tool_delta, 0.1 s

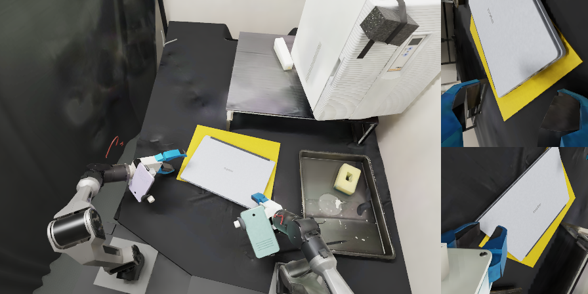R 138 901 326, -31 78 54, -37 -62 69, 33. L -154 902 497, 75 54 39, -48 84 -25, 74. Camera 969, 1 85 53, 100 -1 0

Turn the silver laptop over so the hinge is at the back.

R519496504498499501499 L500500500500500500501
